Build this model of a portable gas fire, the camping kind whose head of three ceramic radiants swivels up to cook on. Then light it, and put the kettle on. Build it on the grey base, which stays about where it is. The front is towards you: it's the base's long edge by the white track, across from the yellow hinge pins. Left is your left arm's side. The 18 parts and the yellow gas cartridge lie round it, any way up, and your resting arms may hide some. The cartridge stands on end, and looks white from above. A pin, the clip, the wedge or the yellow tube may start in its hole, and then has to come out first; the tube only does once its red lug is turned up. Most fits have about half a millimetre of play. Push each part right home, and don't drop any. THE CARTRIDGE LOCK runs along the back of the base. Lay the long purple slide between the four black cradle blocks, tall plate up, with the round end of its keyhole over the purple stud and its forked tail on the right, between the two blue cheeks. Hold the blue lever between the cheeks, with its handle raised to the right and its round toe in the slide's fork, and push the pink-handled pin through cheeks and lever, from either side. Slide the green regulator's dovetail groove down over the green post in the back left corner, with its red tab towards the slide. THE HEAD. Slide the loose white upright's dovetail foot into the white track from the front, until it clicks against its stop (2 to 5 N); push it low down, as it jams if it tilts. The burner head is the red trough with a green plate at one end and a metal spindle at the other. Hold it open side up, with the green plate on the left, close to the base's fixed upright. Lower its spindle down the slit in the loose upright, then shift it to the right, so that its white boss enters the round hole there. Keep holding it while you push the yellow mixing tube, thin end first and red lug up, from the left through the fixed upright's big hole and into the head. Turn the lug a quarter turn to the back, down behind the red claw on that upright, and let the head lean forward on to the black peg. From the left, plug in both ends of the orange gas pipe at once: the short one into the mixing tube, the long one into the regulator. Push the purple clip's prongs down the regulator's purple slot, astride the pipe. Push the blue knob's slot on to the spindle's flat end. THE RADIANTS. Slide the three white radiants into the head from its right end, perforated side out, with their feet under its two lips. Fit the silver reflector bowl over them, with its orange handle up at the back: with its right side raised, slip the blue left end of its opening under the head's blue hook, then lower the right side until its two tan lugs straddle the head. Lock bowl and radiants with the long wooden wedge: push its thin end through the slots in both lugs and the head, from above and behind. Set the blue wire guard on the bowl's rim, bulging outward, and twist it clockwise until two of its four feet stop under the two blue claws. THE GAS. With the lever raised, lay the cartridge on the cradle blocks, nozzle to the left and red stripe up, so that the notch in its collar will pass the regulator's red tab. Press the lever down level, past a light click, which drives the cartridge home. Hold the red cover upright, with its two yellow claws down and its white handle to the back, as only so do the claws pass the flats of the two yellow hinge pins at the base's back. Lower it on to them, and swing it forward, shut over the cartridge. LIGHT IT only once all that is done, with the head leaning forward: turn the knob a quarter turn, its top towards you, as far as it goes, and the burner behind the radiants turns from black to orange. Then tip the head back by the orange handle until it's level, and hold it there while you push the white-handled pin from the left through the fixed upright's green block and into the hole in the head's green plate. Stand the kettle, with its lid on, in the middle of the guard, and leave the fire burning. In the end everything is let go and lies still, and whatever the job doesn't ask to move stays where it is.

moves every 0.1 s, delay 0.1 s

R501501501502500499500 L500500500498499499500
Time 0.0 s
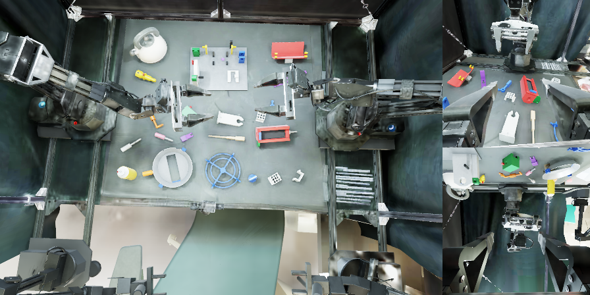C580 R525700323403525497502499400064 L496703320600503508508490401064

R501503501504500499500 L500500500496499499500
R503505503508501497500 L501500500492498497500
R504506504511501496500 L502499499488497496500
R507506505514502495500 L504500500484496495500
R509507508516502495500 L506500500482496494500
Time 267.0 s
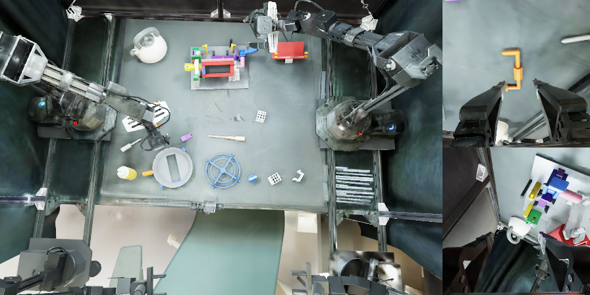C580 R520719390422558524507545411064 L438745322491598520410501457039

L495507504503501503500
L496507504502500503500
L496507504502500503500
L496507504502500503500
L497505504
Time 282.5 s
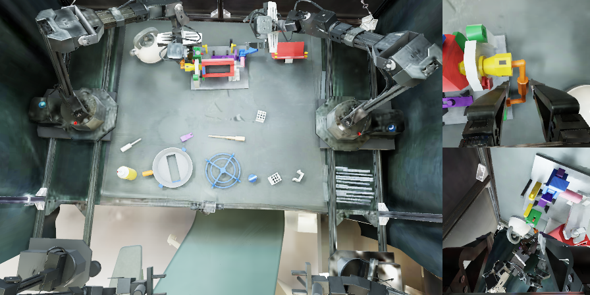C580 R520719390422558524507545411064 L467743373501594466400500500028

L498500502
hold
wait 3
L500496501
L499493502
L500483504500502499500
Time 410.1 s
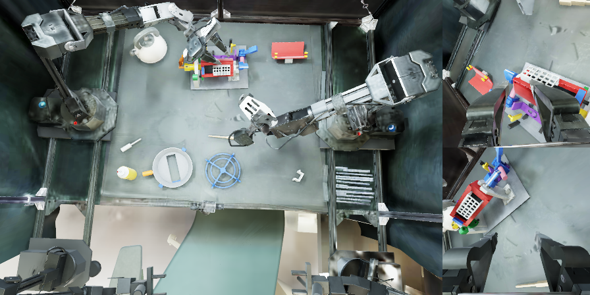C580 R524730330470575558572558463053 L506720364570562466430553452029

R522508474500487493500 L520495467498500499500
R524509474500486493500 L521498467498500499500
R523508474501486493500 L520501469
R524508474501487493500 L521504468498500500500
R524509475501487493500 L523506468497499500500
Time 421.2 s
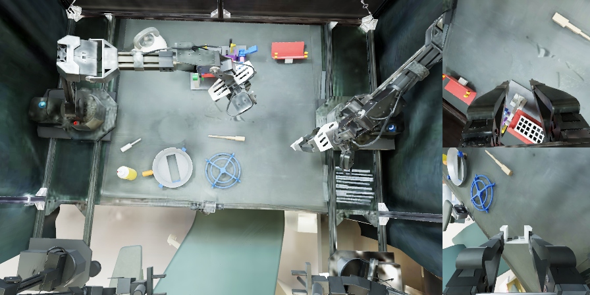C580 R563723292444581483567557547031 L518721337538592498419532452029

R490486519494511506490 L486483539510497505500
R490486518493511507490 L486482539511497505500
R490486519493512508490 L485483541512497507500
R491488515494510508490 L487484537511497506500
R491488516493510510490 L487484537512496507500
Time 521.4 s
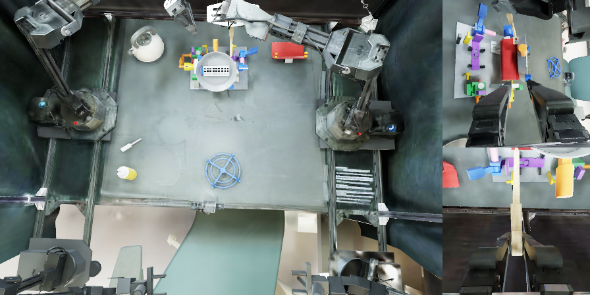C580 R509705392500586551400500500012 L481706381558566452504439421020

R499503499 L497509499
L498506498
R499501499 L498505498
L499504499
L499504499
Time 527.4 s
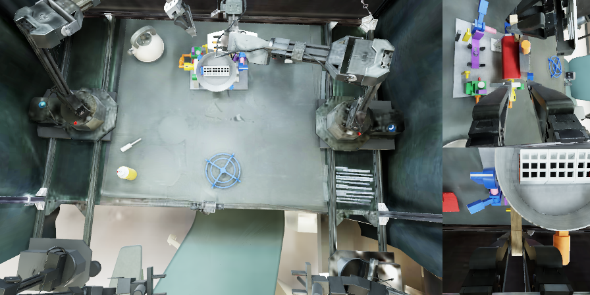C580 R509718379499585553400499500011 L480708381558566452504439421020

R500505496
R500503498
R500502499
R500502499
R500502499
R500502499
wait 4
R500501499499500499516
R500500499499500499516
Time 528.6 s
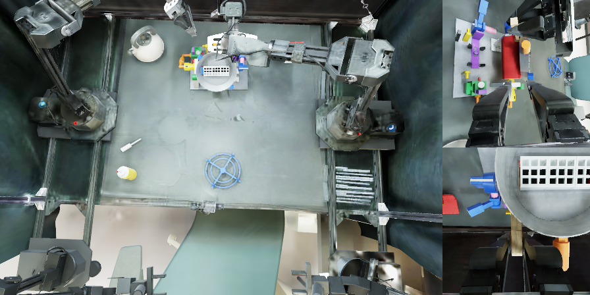C580 R509719378499585553400499499012 L480708381558566452504439421020

R499500499499500500512
hold
R498500501
hold
hold
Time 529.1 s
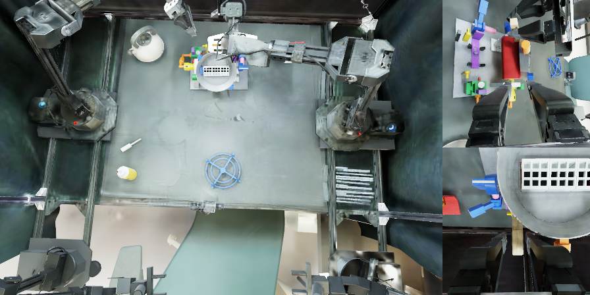C580 R509719378499585552400500499026 L480708381558566452504439421020

hold
hold
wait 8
R500500500500500500474
R500500500500500500474
R500500500500500500487
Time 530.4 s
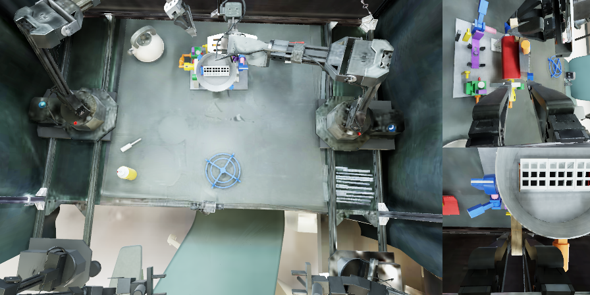C580 R509719378499585552400499499012 L480708381558566452504439421020

R500500500500500500489
R500500500500500500489
R500500500500500500489
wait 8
R500500499
hold
R500502499
R500502498
R501503497
R501504496
R501505495
R501506495
R501506494
R501505494
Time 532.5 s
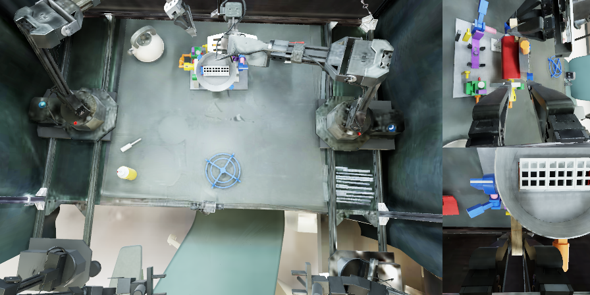C580 R509720378499585553400499500012 L480708381558566452504439421020

R501506494
R501505494
R501505494
R501504494
R501505494
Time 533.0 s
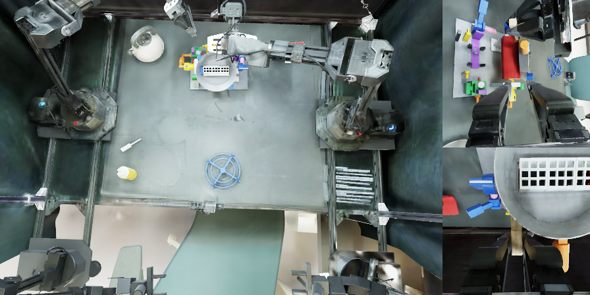C580 R509720378499585553400498500012 L480708381558566452504439421020

R501505494
R500504494
R500503494
R500503494
R501503494
R500503495
R500502496
R500502497
R500501498500500500490
R500501499
R500500500
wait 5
R500500499500500500517
R500500499500500500517
R500500499500500500514
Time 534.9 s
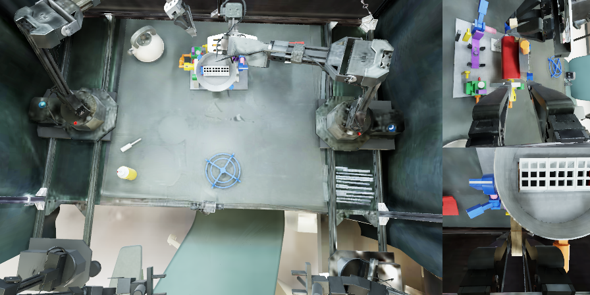C580 R509720378498585553400498500020 L480708381558566452504439421020

R502500502
R502500504
R502500504
R502500503
R502500503
R501500502
R501500502
R500499502
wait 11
R500497499 L498498499501501499500
R500494497 L496496499502503499500
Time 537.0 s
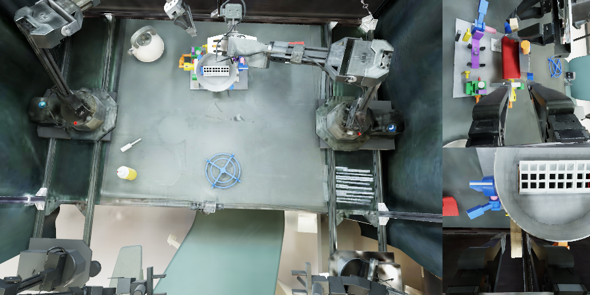C580 R509720377499585553400499500028 L480708381558566452504439421020

R503487492 L492492496504508499500
R504479487 L488487495506512498500
R512471481 L487483493508515497500
R518467476 L487480491510516496500
R516476480 L491482493508512497500
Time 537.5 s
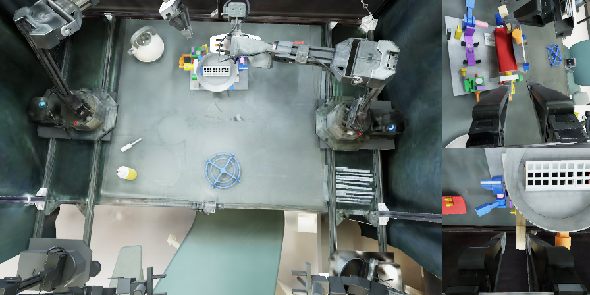C580 R512715375500585553400499501028 L476707378551567447491443419020

R521481482 L494484487508513497500
R526483481 L495485482509516496500
R522485482 L497486473511519496500
R516489486 L498488470511520496500
R508495491 L500492466511520496506
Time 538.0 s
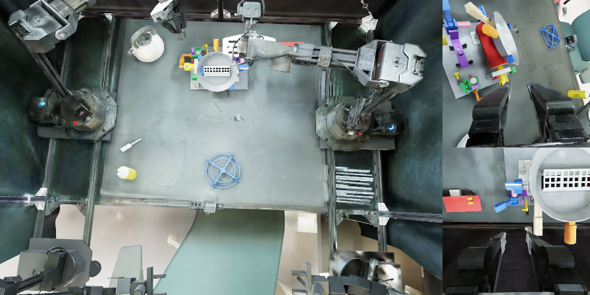C580 R521707369499585553400499501029 L472703372542572444470453417020

R504498493 L500496463510520497506
R502499493 L502500459509520498500
R501499494 L504502456509520498500
R501499494 L506504456509519497500
R501499494 L506505456509518497500
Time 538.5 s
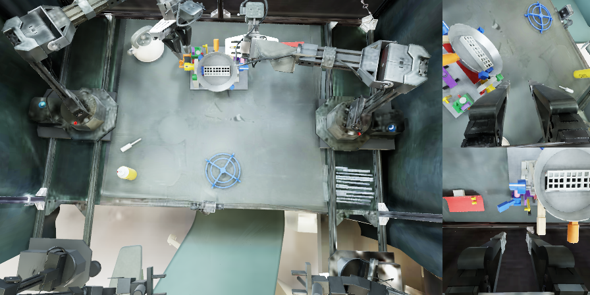C580 R522707368499585553400499501029 L473703356529578444444466424026

R500499495 L504504469507512498500
R500500497 L505505469506512498500
L506507467507514498500
L505507470506512498500
L507508466506513498500
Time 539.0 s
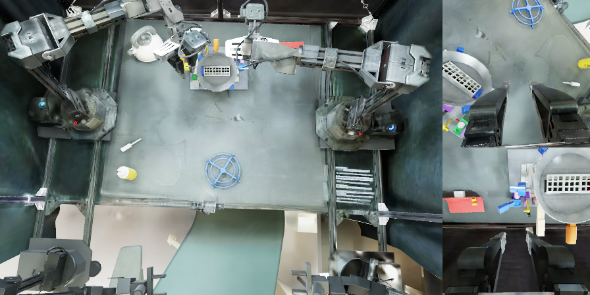C580 R522706367499585553400499500029 L476705341520582447428476435026

L508509464507514498500
L507508468507512498500
L508510465506513498500
L509513465507514498500
L509513468506513499500
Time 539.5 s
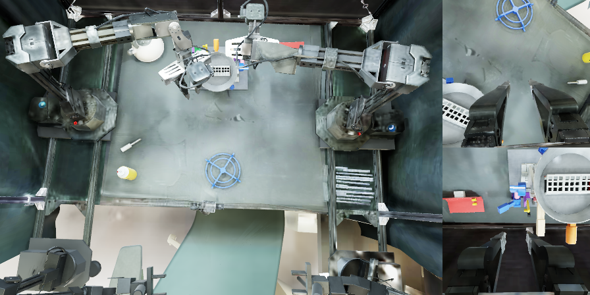C580 R522706367499585553400498500029 L480709327514586451416484448026

L510515465506513499500
L512515465507514499500
L513512469507513498500
L513512467507513497500
L515513466507514497500
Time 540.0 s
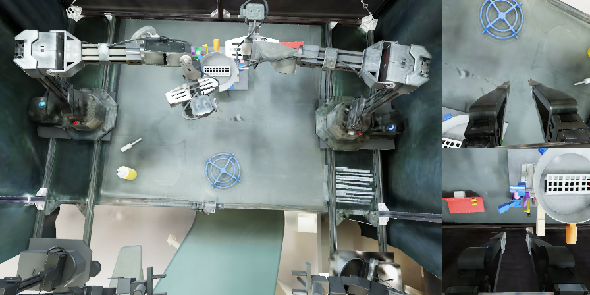C580 R522706367499585553400498500029 L482715313506590457408488462026

L514512470506513497500
L514513468506514497500
L515514467507514497500
L514512472507512497500
L514513469507513497500
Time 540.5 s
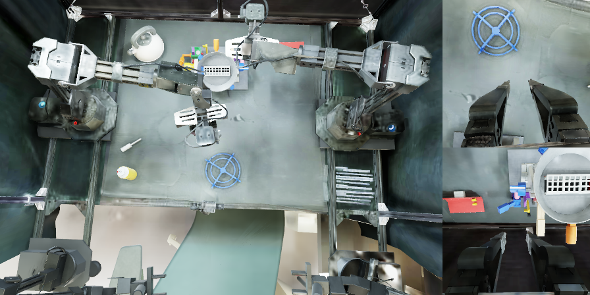C580 R522706367499585553400498500029 L487721300501593464402494480026

L515514468507515496500
L513512473506513497500
L513513472507514497500
L514515470508516496500
L511511478506512497500
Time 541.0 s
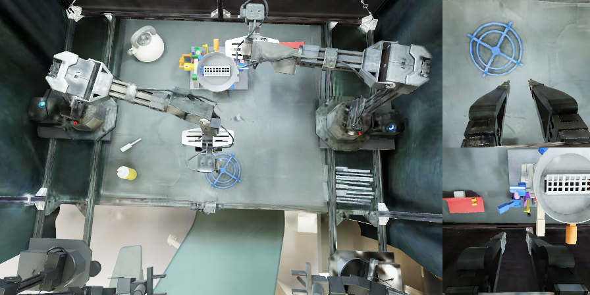C580 R522706367499585553400498500029 L492729286498596474400498502026

L511512476506513497500
L513514475507515496500
L514518474509518495500
L511517474509518496500
L508511481506513497500
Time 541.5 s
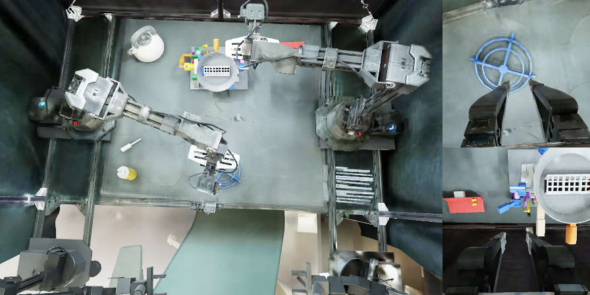C580 R522706367499585553400498500029 L496737276496599485403500524026

L507508487505511497500
L508507492505511496500
L507507492506511496500
L506505491504509497500
L505503492504508497500
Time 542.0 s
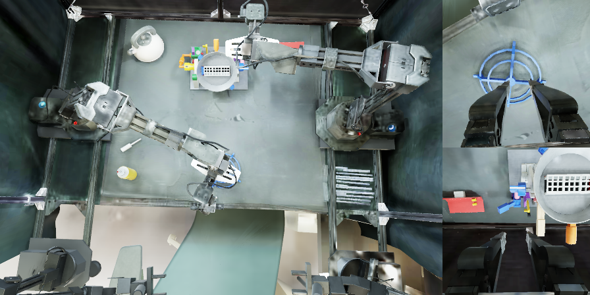C580 R522706367499585553400498500029 L498743272497600493409500541026

L505502494504507497500
L505502496504507497500
L504503495503508497500
L504502496503507497500
L504502496503506497500
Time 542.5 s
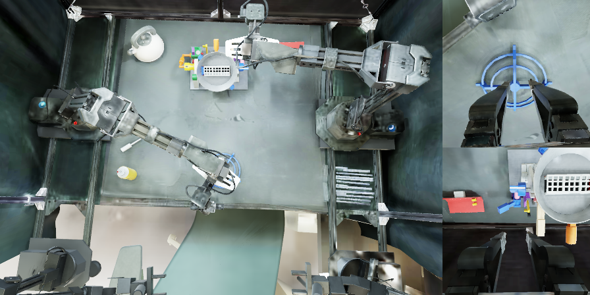C580 R522706367499585553400498500029 L498746271498600498413499549026

L504499496502504497500
L503497497501502498500
L503495498
L503495497
L503495497
L503495497
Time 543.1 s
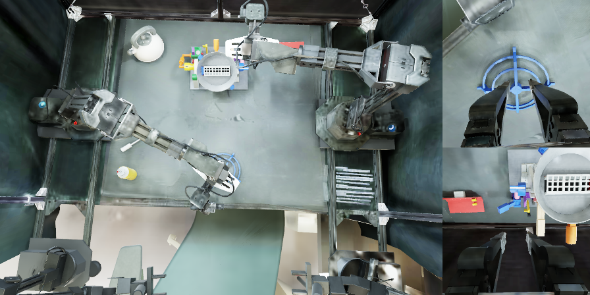C580 R522706367499585553400498500029 L499747270499600500415499553026

L502496498
L502497499
L501498499
hold
hold
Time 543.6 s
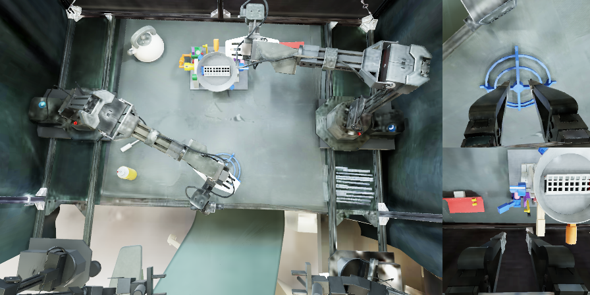C580 R522706367499585553400498500029 L499747269500600500416500554026

hold
L502499504
L505498508
L508497515500500500493
L512497520500500500493
L512498522500499500495
L510500519
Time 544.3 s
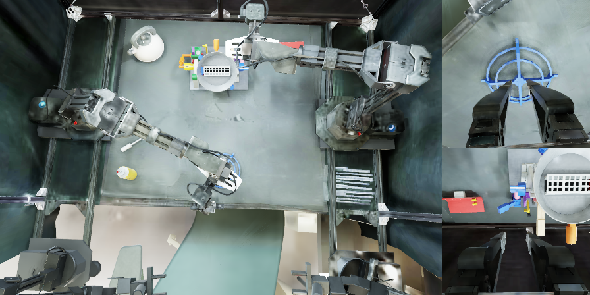C580 R522706367499585553400498500029 L502745272501600500416500555020

L508500515
L507501513
L506501512
L506501512
L504501510
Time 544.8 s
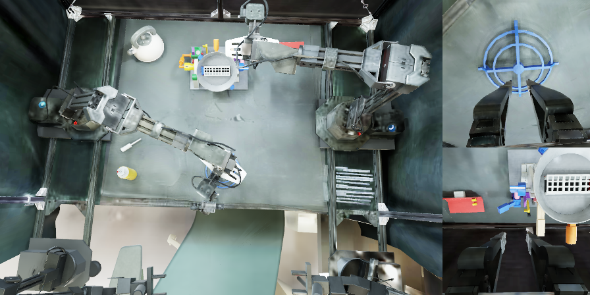C580 R522706367499585553400498500029 L505744277501600500416501555019

L505501510
L505501510
L504502509
L502503508
L501502505
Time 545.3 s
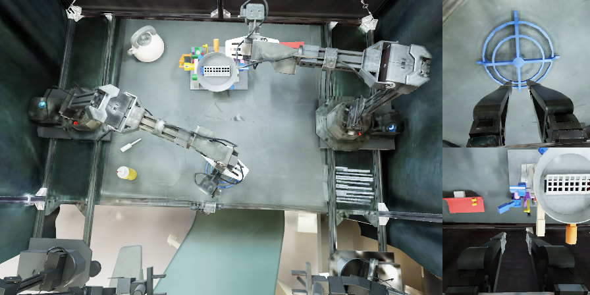C580 R522706367499585553400498500029 L506744279501600500416500555019

L501502504
L501502504
L500503504
L501502504
L500501502
hold
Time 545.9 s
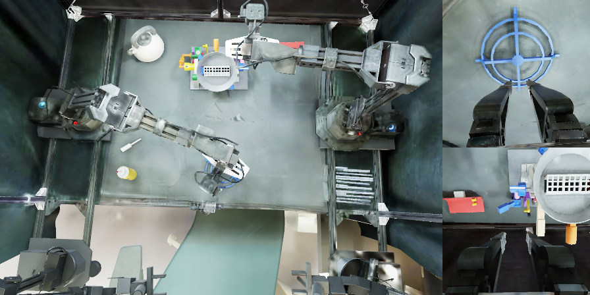C580 R522706367499585553400498500029 L506744280500600500416500554019

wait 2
L500503500
L500505500
L499511500
L499515501
L498518501
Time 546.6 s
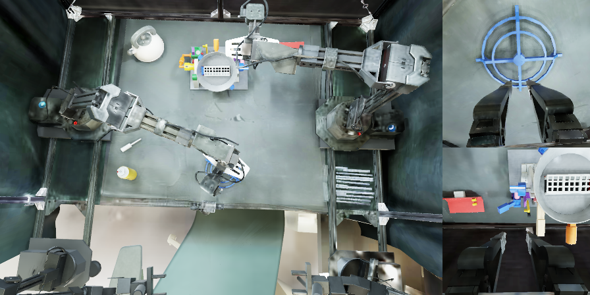C580 R522706367499585553400498500029 L507746280501600500416501554019

L497518502
L497516502
L497513502
L497512502
L497512502
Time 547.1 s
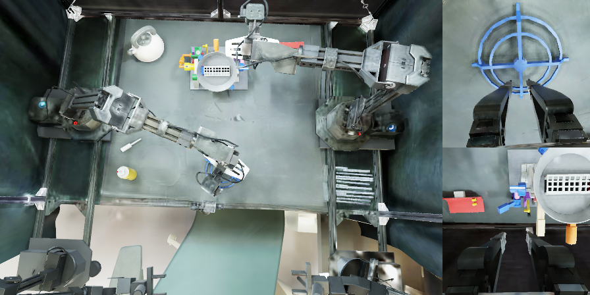C580 R522706367499585553400498500029 L507751280501600500416501554019

L496512501
L497510502
L497507501
L497506501
L497505502
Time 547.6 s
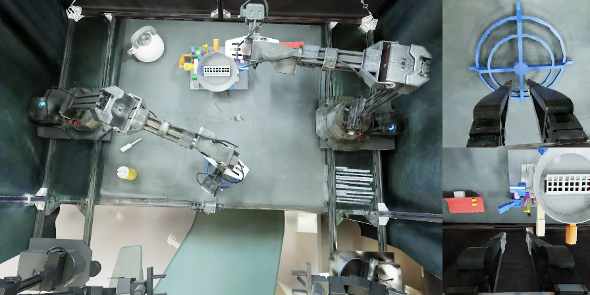C580 R522706367499585553400498500029 L507753280501600500416501554019

L497505502
L497504502
L496504502
L497503501
hold
hold
